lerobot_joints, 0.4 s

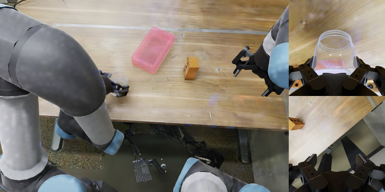R joints -204 -115 117 -89 -91 18, 323 -249 302, -5 1 -100, -66 -75 3, 85. L joints -205 -62 152 -223 -97 -173, 443 159 56, 57 -40 -72, 57 82 0, 82. Camera -11 48 896, 42 0 -91, 4 -100 2
{"right_j1.pos": -203.7, "right_j2.pos": -115.5, "right_j3.pos": 117.1, "right_j4.pos": -88.6, "right_j5.pos": -90.7, "right_j6.pos": 18.0, "right_grip.pos": 100, "left_j1.pos": -204.9, "left_j2.pos": -62.0, "left_j3.pos": 152.0, "left_j4.pos": -223.2, "left_j5.pos": -96.8, "left_j6.pos": -172.5, "left_grip.pos": 96}

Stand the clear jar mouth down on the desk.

{"right_j1.pos": -203.7, "right_j2.pos": -115.5, "right_j3.pos": 117.1, "right_j4.pos": -88.6, "right_j5.pos": -90.7, "right_j6.pos": 18.0, "right_grip.pos": 100, "left_j1.pos": -204.4, "left_j2.pos": -58.3, "left_j3.pos": 152.1, "left_j4.pos": -228.1, "left_j5.pos": -97.6, "left_j6.pos": -172.6, "left_grip.pos": 49}
